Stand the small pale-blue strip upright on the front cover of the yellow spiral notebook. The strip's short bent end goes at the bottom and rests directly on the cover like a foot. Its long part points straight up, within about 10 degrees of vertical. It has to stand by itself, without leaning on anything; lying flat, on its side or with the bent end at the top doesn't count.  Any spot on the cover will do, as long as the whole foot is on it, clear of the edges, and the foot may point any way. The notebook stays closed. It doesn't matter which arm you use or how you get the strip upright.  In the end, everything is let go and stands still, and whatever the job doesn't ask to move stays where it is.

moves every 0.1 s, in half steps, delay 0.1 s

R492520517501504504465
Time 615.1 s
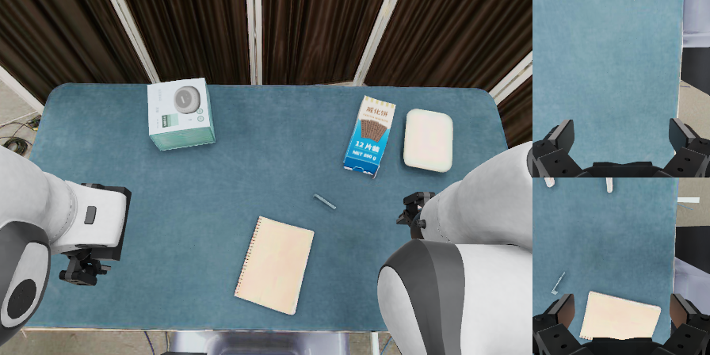C570 R558643272501600498495498400085e552557157 L433642278498600501495501400085e427559159

R486540534502508509465
R481560547504510511468
R481560549506512511477
R479552547506512511486
R488530526503506507495
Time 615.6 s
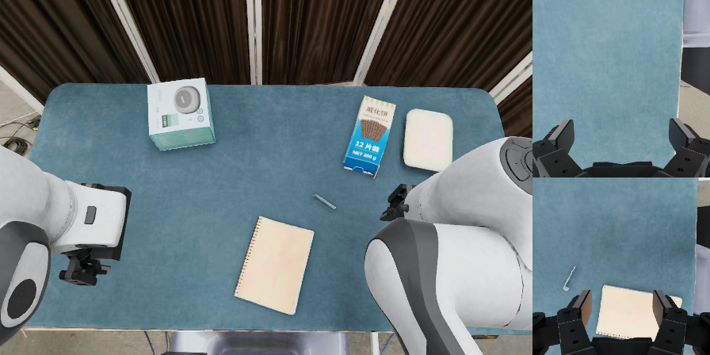C570 R553655282492600502486501401050e553554167 L433642278498600501495501400085e427559159

R488534528503506507500
R482540535506510511500
R479560547505514513500
R490542528503508507500
R488532528505506507500
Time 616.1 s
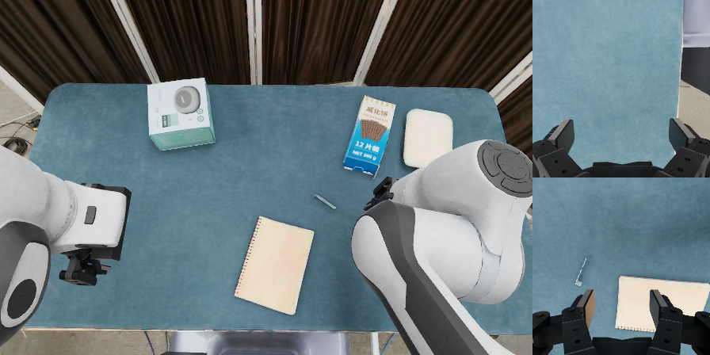C570 R550667290485599506478502403050e554551181 L433642278498600501495501400085e427559159

R482536533506510511500
R480562543505514515500
R490546528502508509500
R488534528504508509500
R483536531507514514500
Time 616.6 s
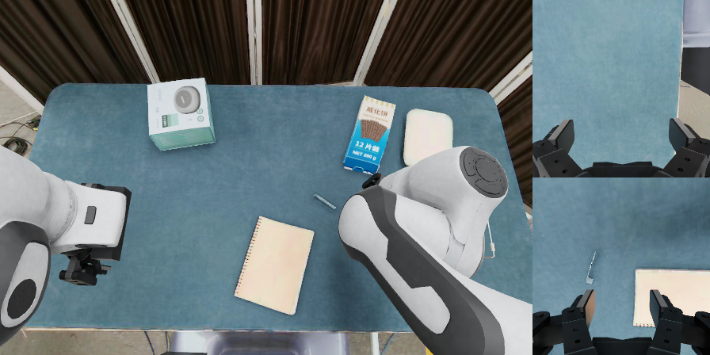C570 R546675297477597511469503405050e555551195 L433642278498600501495501400085e427559159

R481564541507516516500
R490546528504508509500
R486534528506508511500
R483538529509516516500
R485564531507516516500
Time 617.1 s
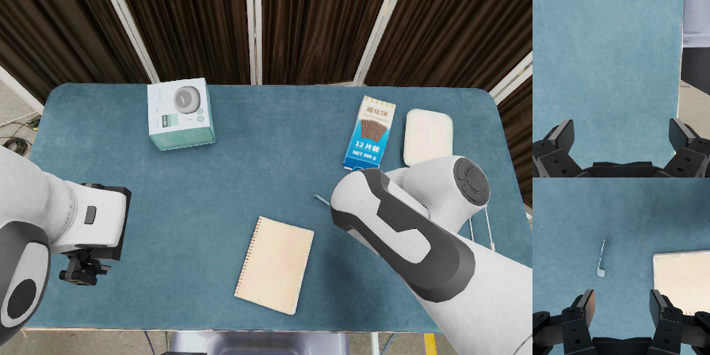C570 R542687305466592520457504410050e553553208 L433642278498600501495501400085e427559159

R485564531507516516500
R483542531509514516500
R489532520507512514500
R493534513504510509500
R493518511503506505500
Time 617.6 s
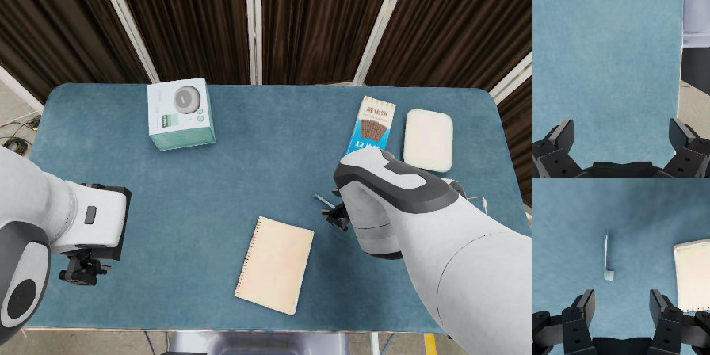C570 R539700310459587528446501416050e551558222 L433642278498600501495501400085e427559159

R496514509503506505500
R496514507503506507500
R497520505505506507500
R497520505503506507500
R496514507503506505500
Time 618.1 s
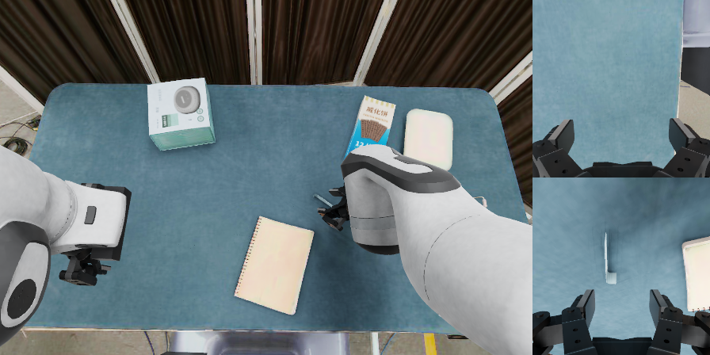C570 R538703312456584533441501419050e550560227 L433642278498600501495501400085e427559159

R494512507503504505500
R497516505503506505500
R500510502
R500504502
hold
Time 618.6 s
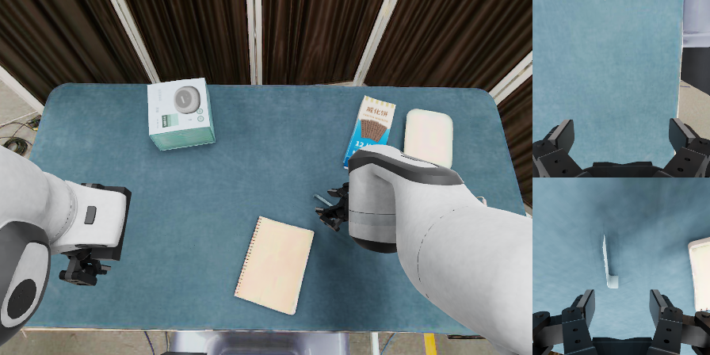C570 R537706312455582536438500421050e550562230 L433642278498600501495501400085e427559159

hold
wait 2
R507510506500500500475
R516522512500500500475
R516536520500500500478
R512542521500500502487
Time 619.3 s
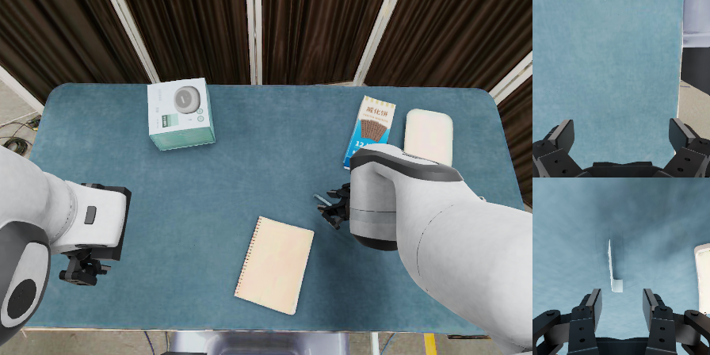C570 R540709314455582535438500421029e551563233 L433642278498600501495501400085e427559159

R500536516
R497528512
R496518507
R494512507
R497508503500498498475
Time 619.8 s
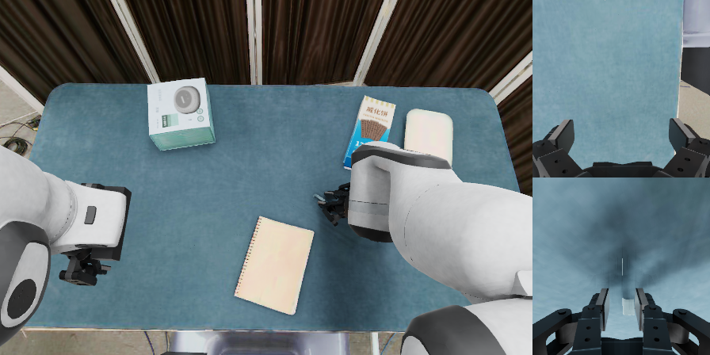C570 R539715317454582535438499421025e551568239 L433642278498600501495501400085e427559159

R500506502500498498475
R502504500500500500478
R502502500500500500487
R502502502
hold
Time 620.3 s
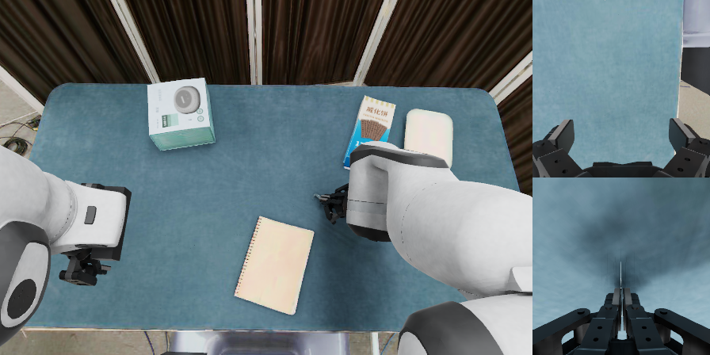C570 R539716317454582535439500421002e550568239 L433642278498600501495501400085e427559159

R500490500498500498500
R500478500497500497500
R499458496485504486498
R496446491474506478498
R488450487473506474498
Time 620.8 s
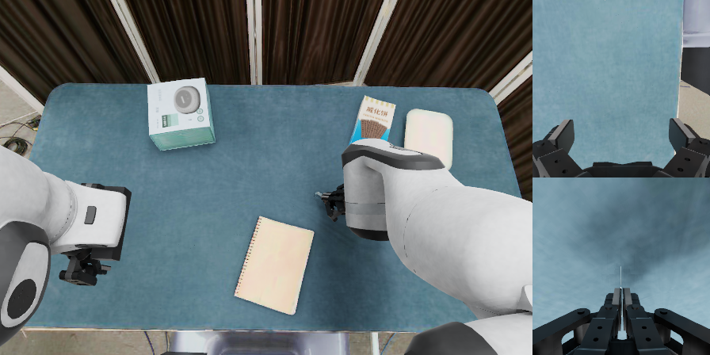C570 R539710317460586531437498422002e550566236 L433642278498600501495501400085e427559159

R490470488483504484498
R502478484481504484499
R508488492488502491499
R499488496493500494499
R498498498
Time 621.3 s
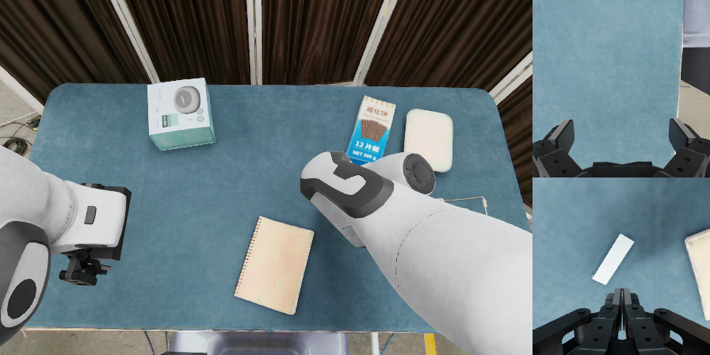C570 R537702315473594519434496425001e546561228 L433642278498600501495501400085e427559159

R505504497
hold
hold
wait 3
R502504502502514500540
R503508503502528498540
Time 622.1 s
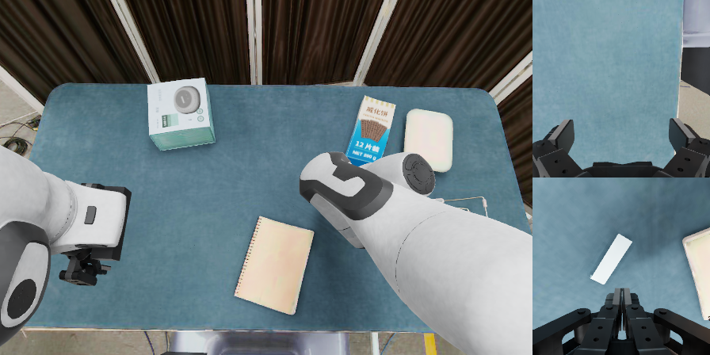C570 R538703315473594519431495428004e546561228 L433642278498600501495501400085e427559159

R503510503505534497540
R500510502506534499538
R503506505510532502529
R507508504510530502521
R505508505514530503512
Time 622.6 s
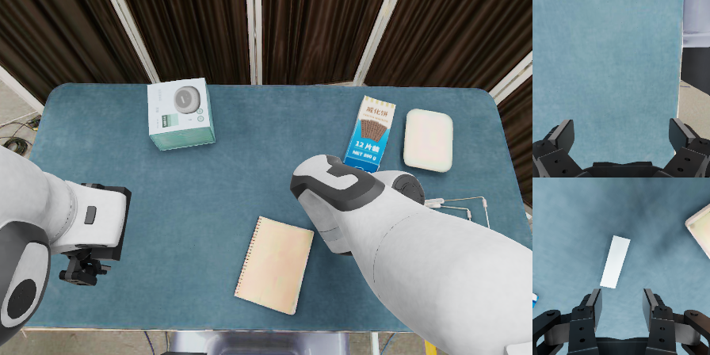C570 R539705316481593532412498452046e544562230 L433642278498600501495501400085e427559159

R503508505516530503500
R505506503516522503500
R505506505516516503500
R503504505520516504500
R501506504527512508500
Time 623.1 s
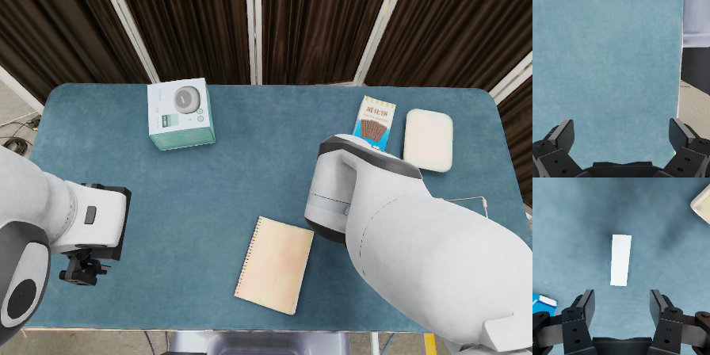C570 R540706317484587547405499469050e542564232 L433642278498600501495501400085e427559159

R503508503533508509500
R508506500520504504500
R506504493
R494496501
R496498499
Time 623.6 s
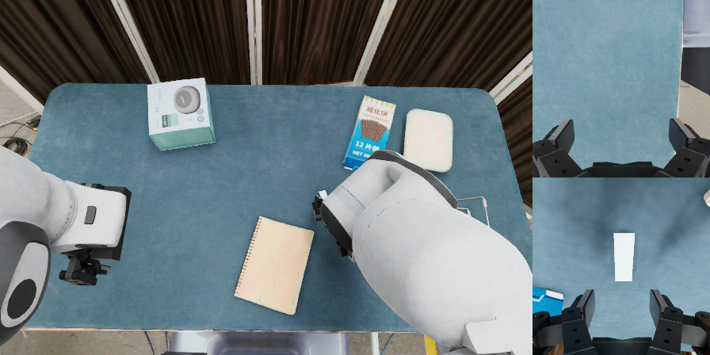C570 R540707318483579559404500473050e539564232 L433642278498600501495501400085e427559159

R503502495
hold
hold
hold
R499512496
R499524496
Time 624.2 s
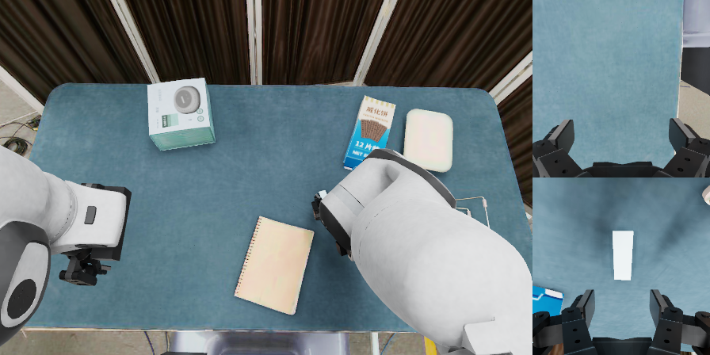C570 R540707317483579559404500473050e539565232 L433642278498600501495501400085e427559159

R498536500500502500486
R499538506502502500486
R500530510502500498489
R500522508
R500514508e478514507
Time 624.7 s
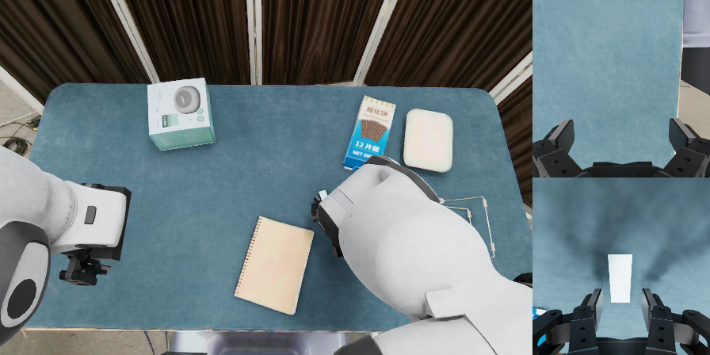C570 R540716318483579559404500473036e536569237 L433642278498600501495501400085e427559159

R499510506e476510505
R498508502
hold
R504502501500502500464
R502502500500500500464
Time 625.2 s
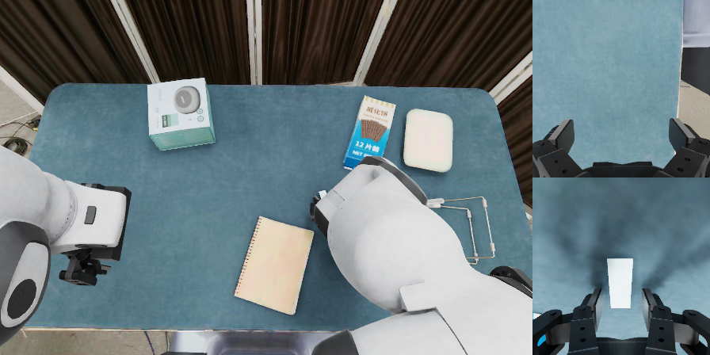C570 R539717319484579560404500473033e533570238 L433642278498600501495501400085e427559159

R502502500500500500467
R504504501498500500476e490504500
R504502499498500500483e490502498
R500502498500500500483
R498490498498502500483
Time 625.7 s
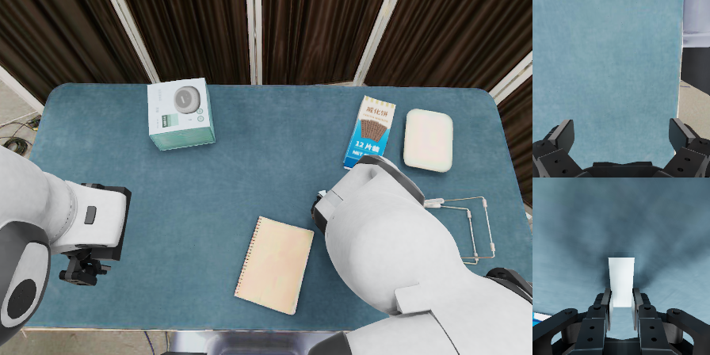C570 R539716319483579559404500473017e533569237 L433642278498600501495501400085e427559159

R500478498496502501490
R497456493481506502490
R496448491470508506490
R498460498477506503490
R495478493481504504490
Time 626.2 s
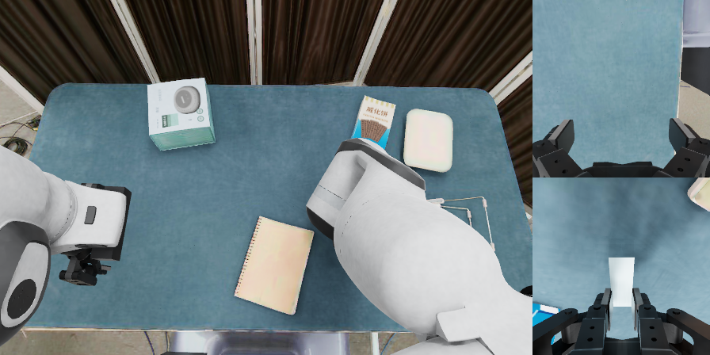C570 R539708318484585550403494478017e537566233 L433642278498600501495501400085e427559159

R496492483483504502490
R494480489483504502490
R493472492485504503490
R498488489489502502490
R499496494
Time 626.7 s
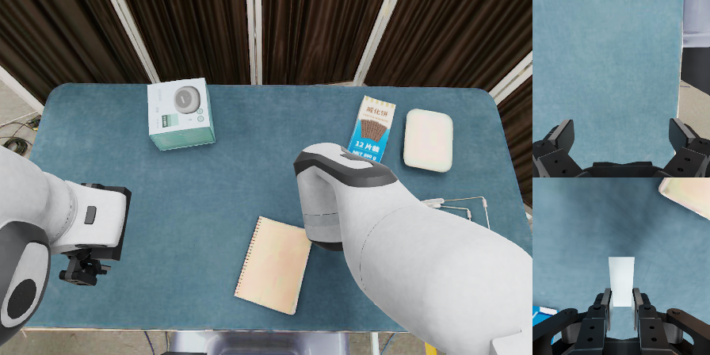C570 R537703316483591537402489483017e543563230 L433642278498600501495501400085e427559159

hold
hold
hold
hold
R497498493492502500490
R492498488487504501490
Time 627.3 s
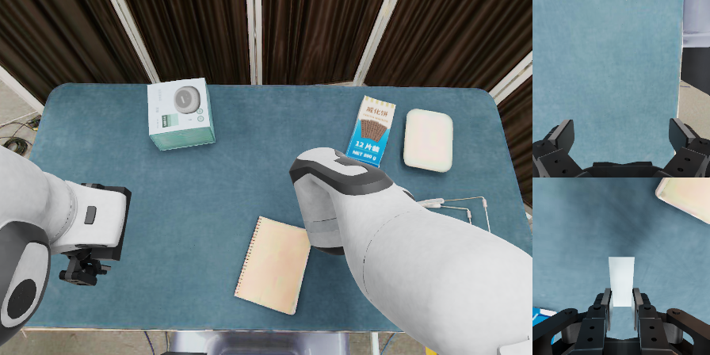C570 R537703316483592536402488484017e543562228 L433642278498600501495501400085e427559159

R484494478477506503490
R479490473472508506490
R485492476477506503490
R484492470473508502490
R476494462468510505490
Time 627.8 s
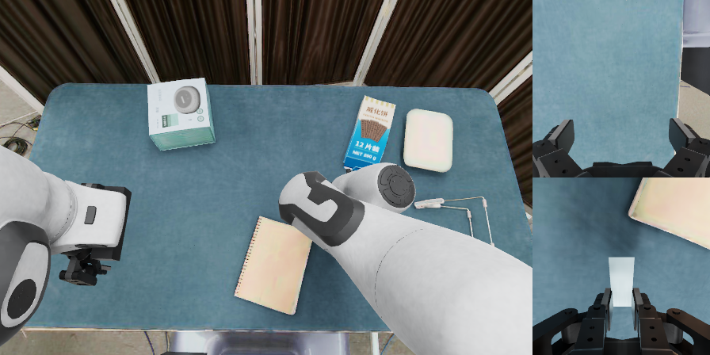C570 R534702311481596520402483491017e543559224 L433642278498600501495501400085e427559159

R467490456460510505490
R468488460464510506490
R467496456462510506490
R465500455464510506490
R466502458462510504490
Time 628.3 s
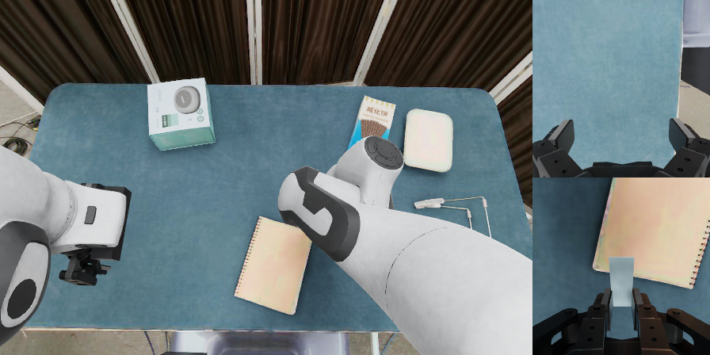C570 R524701298475596486403476509017e542559223 L433642278498600501495501400085e427559159

R464502457462512504490
R464504457462510506490
R466506460464510506490
R467508462464512506490
R469510464464512506490
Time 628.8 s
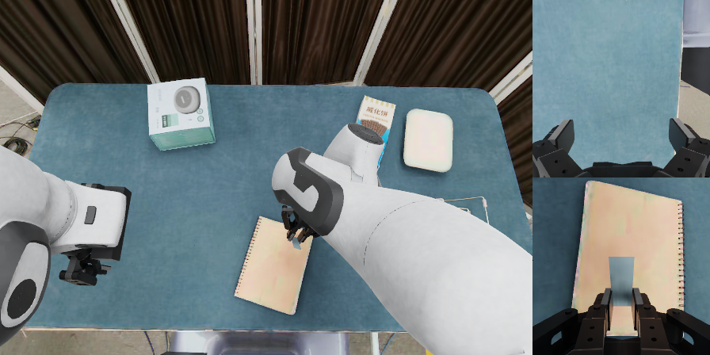C570 R515703287467585458407477527017e539564230 L433642278498600501495501400085e427559159

R471510465463510508490
R474514470461510508490
R475514474462510506490
R478518481464510506490e502546556
R481518484464510506490e508548555
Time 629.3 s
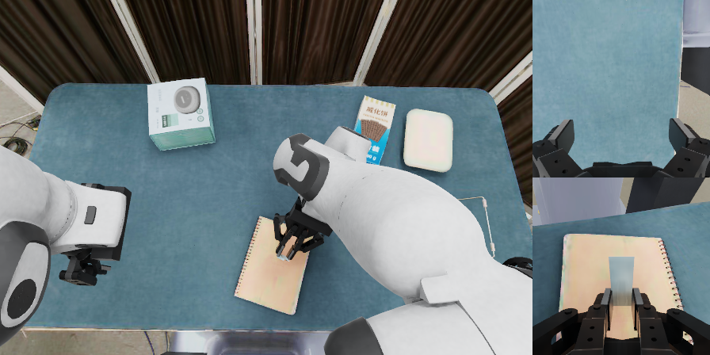C570 R508706278457564436411484543017e536573242 L433642278498600501495501400085e427559159

R492510492479508503490
R497510497481506504490
R489508493479506503490
R493512494481504502490
R502518502494502501490
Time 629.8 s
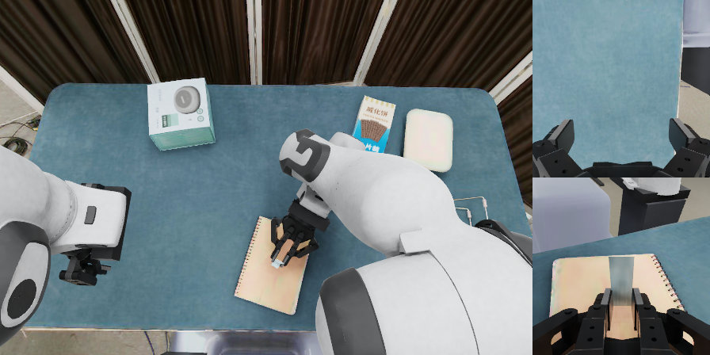C570 R507710276451548427415490551017e537581250 L433642278498600501495501400085e427559159

R498506502
R498508500
R500516498
R500518500
R498512502
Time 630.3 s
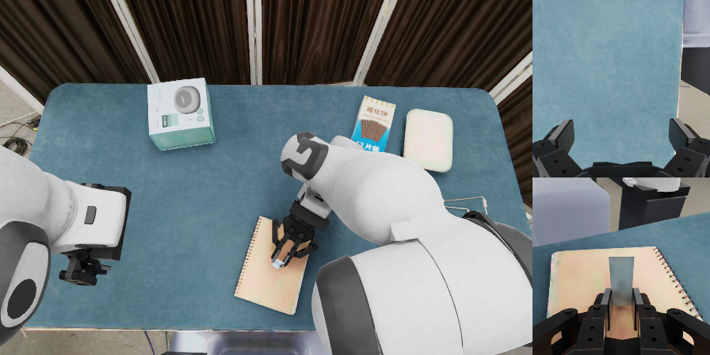C570 R507713276450548427415490551017e537584253 L433642278498600501495501400085e427559159

R498506500
R498506500
R498506500
R498506500
R498506500
R500506500
R500506500
R500506500
R500506500
R500506500
R500506500
R500506500
R500506500
R500502500
R500500500
R500498500500500498540
R500498500500500498540
R500498500500500498540
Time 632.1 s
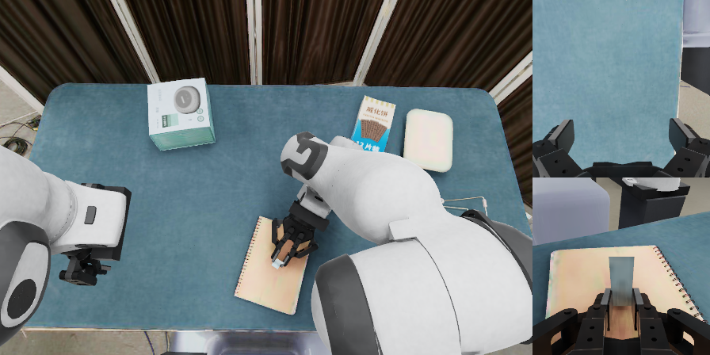C570 R507713277451548428415490551026e537585253 L433642278498600501495501400085e427559159

R500496498500500500540
R507490506500500500540
R513484515500500500540
R527466526498500500534
R536454533498500500525
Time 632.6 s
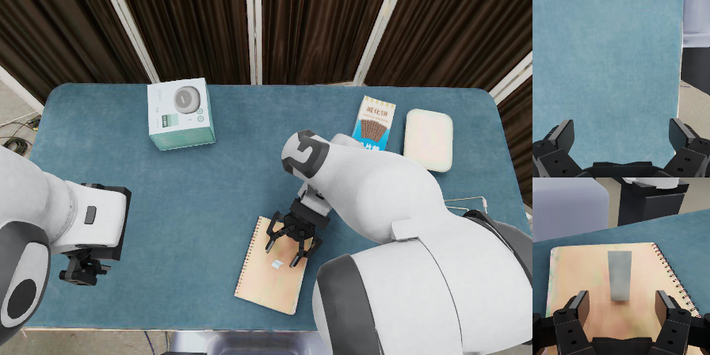C570 R508711279450548428415490552068e538584253 L433642278498600501495501400085e427559159

R543440528498500500517
R545432520498498500509
R537438508
R530450505
R515474497
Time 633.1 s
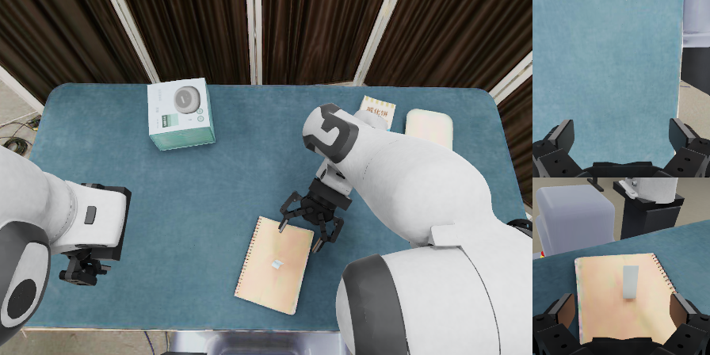C570 R518697285450548428415489551085e542580251 L433642278498600501495501400085e427559159

R507490495
R501498494
R503496497
R502496498
R502496498
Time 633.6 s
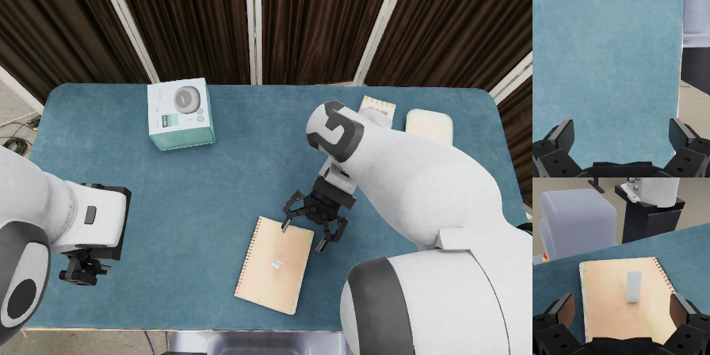C570 R518696285451548427415490551085e543579250 L433642278498600501495501400085e427559159

R502496498
R502496498
R502496498
R502496498
hold
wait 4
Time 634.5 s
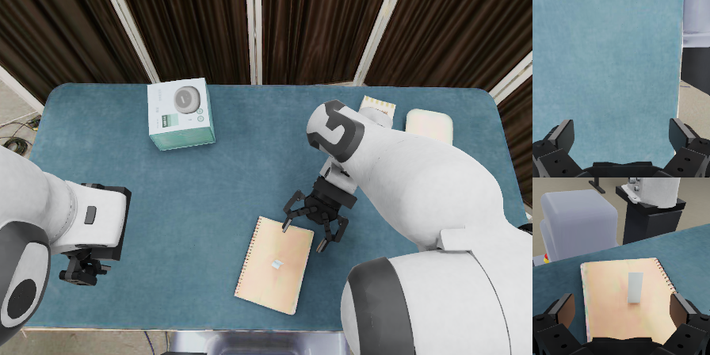C570 R519696284451548427415490551085e543579250 L433642278498600501495501400085e427559159

hold
hold
hold
hold
hold
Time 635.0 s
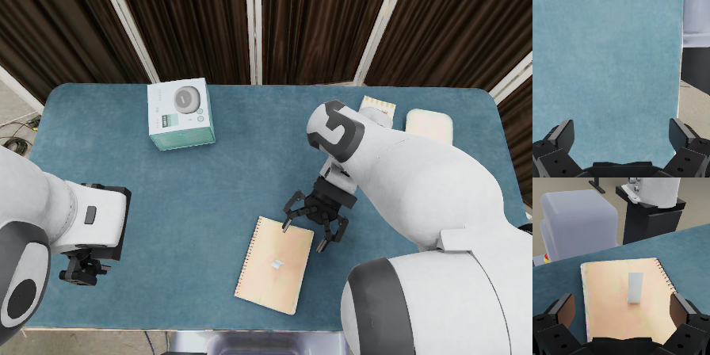C570 R519696284451548427415490551085e543579250 L433642278498600501495501400085e427559159

hold
hold
hold
hold
hold
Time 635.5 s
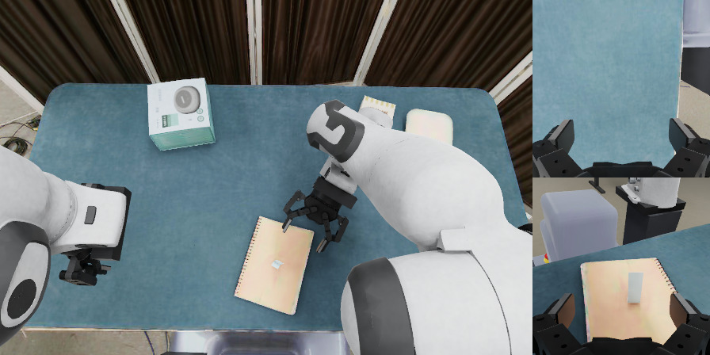C570 R519696284451548427415490551085e543579250 L433642278498600501495501400085e427559159

done
